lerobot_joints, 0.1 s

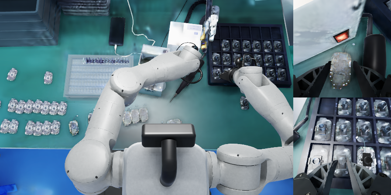R joints -65 -23 45 -99 90 42 -29, 472 -341 45, 50 2 -87, 4 -100 0, 24. L joints 17 -100 18 -45 -118 39 37, 532 -140 20, 39 -11 -91, -52 -85 -12, 48. Camera -45 48 1195, 32 0 -95, 1 -100 0
{"right_j1.pos": -65.1, "right_j2.pos": -23.0, "right_j3.pos": 45.0, "right_j4.pos": -98.7, "right_j5.pos": 90.3, "right_j6.pos": 41.7, "right_j7.pos": -29.1, "right_grip.pos": 29, "left_j1.pos": 17.4, "left_j2.pos": -100.5, "left_j3.pos": 18.0, "left_j4.pos": -45.0, "left_j5.pos": -117.7, "left_j6.pos": 38.6, "left_j7.pos": 36.8, "left_grip.pos": 58}

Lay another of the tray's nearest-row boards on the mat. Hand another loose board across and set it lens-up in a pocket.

{"right_j1.pos": -65.4, "right_j2.pos": -23.0, "right_j3.pos": 44.7, "right_j4.pos": -98.2, "right_j5.pos": 89.9, "right_j6.pos": 41.1, "right_j7.pos": -28.1, "right_grip.pos": 0, "left_j1.pos": 17.4, "left_j2.pos": -101.0, "left_j3.pos": 18.0, "left_j4.pos": -43.9, "left_j5.pos": -117.8, "left_j6.pos": 39.3, "left_j7.pos": 36.3, "left_grip.pos": 33}
